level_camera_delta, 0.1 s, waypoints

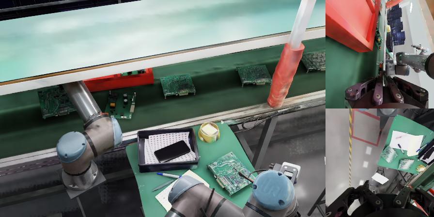R 332 875 430, 39 88 29, -56 -2 83, 88. L -496 1196 1239, 52 40 -76, 16 -91 -38, 4. Camera 1292, 0 74 68, 100 0 0

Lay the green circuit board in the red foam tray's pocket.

L481433554488468502496
